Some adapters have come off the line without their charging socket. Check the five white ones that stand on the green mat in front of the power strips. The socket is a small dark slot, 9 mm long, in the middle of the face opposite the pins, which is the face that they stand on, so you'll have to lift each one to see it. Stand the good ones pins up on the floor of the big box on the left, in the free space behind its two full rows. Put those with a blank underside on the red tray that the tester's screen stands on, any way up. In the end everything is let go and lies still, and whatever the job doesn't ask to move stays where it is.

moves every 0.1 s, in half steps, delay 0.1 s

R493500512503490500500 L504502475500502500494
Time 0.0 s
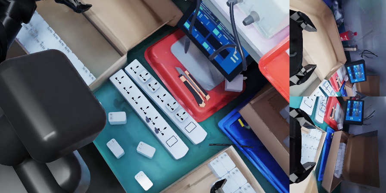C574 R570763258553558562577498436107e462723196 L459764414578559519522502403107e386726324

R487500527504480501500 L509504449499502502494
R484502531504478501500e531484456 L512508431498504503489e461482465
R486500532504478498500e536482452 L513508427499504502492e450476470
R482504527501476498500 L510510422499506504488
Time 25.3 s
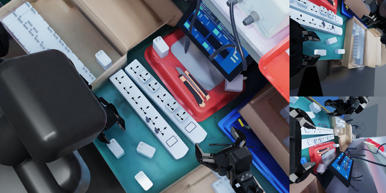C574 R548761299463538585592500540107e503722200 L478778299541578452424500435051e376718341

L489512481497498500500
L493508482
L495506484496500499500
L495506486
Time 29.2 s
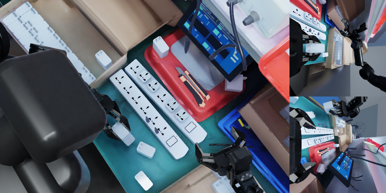C574 R548761299463538585592500540107e503722200 L486764298565540435428505431031e370713341

L533460546481494475490
L536460548481494475490
L536460548481494475490
L535458547481492475490
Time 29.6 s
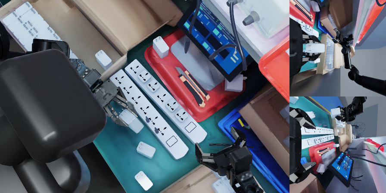C574 R548761299463538585592500540107e503722200 L492755306573517433432506427031e373716340

L535460547481492478490
L536458545480494477490
L538456546481494475490
L524474528491496486490
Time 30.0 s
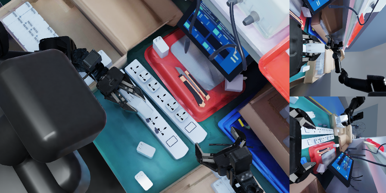C574 R548761299463538585592500540107e503722200 L499746315576494436436506423031e378720338

L510492513
L502498504
L503498502
L502496501
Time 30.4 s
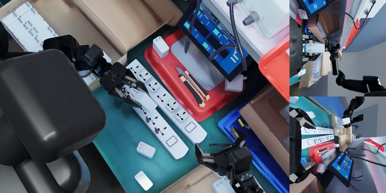C574 R548761299463538585592500540107e503722200 L501744317577490437437506423031e381722338

L502496501
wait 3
L487508520505500506490
L474516538510502513490
L462522549513502515490
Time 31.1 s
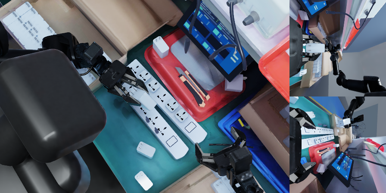C574 R548761299463538585592500540107e503722200 L499745320577493436437507423031e380720340

L458522551514504518490
L457524553514504518490
L458522551515504517490
L457524550514502518490
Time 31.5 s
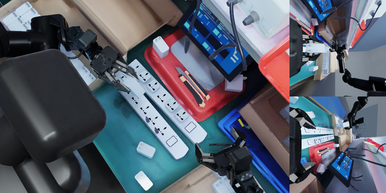C574 R548761299463538585592500540107e503722200 L492749331575509435434507425031e374713348

L457522553514502518490
L457524553515504519490
L458524551515504519490e482468524
L458522551514504518490e484470518
